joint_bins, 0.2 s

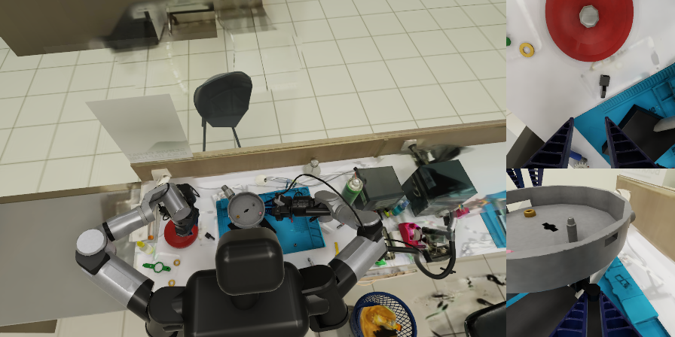R joints -59 -67 85 -83 -9 -43 -38, 411 -90 130, 22 94 -27, 97 -23 -1, 15. L joints -85 76 -73 -115 96 80 -32, 329 199 172, 0 1 -100, 87 -50 0, 36. Camera -83 -35 1323, 50 -3 -86, -11 -99 -2

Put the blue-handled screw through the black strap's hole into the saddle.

128 128 128 128 128 128 128 0 128 125 127 120 124 126 108 90
